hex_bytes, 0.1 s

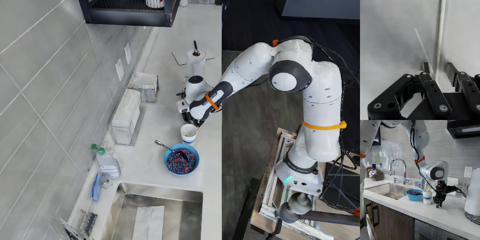R 70 974 787, 0 100 0, 86 0 -51, 33. Camera 1157, 0 76 65, 100 0 0

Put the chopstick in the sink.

7FE8197D6800800800A1E
